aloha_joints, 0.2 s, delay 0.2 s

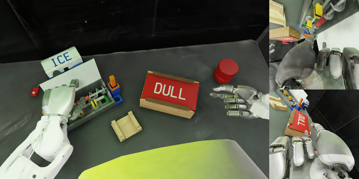R joints 105 -74 -49 95 37 4 -23, 432 -272 133, 42 91 -4, 8 1 100, 26, tips -47 -76 198, -44 -110 198, -25 -78 96, -5 -80 91, 14 -87 81. L joints 24 -52 46 106 -132 -2 -32, 507 182 122, 54 -18 -82, 84 24 50, 35, tips -49 73 197, -47 116 197, -26 76 99, -5 79 94, 13 84 83. Camera 167 43 784, 44 -7 -90, -16 -99 0
[0.414, -0.905, 0.809, 1.851, -2.309, -0.037, -0.551, 0.37, -0.049, 0.073, 0.197, -0.047, 0.116, 0.197, -0.026, 0.076, 0.099, -0.005, 0.079, 0.094, 0.013, 0.084, 0.083, 1.827, -1.299, -0.847, 1.664, 0.650, 0.075, -0.406, 0.28, -0.047, -0.076, 0.198, -0.044, -0.110, 0.198, -0.025, -0.078, 0.096, -0.005, -0.080, 0.091, 0.014, -0.087, 0.081]

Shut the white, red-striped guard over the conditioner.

[0.652, -0.909, 0.910, 1.783, -2.046, 0.295, -0.274, 0.40, -0.048, 0.073, 0.197, -0.047, 0.115, 0.197, -0.026, 0.076, 0.099, -0.005, 0.079, 0.094, 0.013, 0.084, 0.083, 1.827, -1.299, -0.847, 1.664, 0.650, 0.075, -0.406, 0.29, -0.047, -0.076, 0.198, -0.044, -0.110, 0.197, -0.025, -0.078, 0.096, -0.005, -0.080, 0.091, 0.014, -0.087, 0.081]
